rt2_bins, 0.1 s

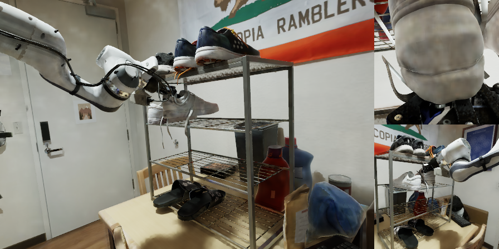R 685 48 539, 89 -1 -45, 7 99 12, 10. Camera 84 -655 524, 68 73 -12, 73 -68 -7

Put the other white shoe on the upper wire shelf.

0 128 128 124 128 128 128 255
